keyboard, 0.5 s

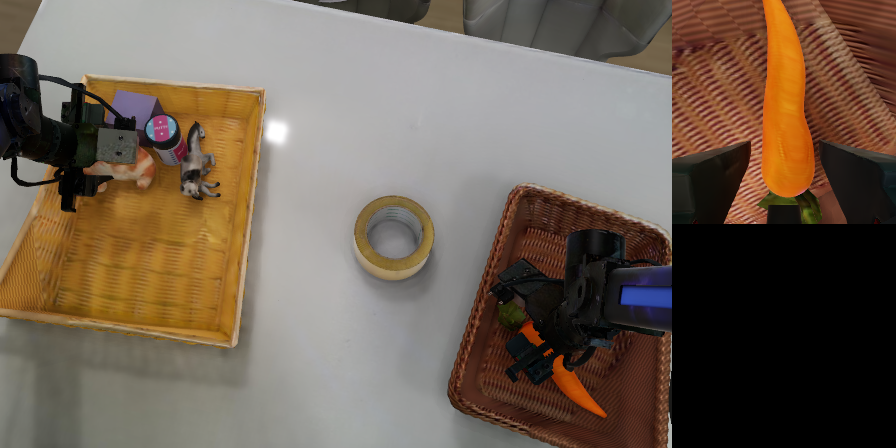R 274 862 150, 1 100 -1, -83 0 -56, 51. L -327 860 423, 32 91 26, 7 -30 95, 51. Camera 895, 0 94 35, 100 0 0

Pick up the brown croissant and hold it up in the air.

R> r22 L> a3 r13 s3 x19
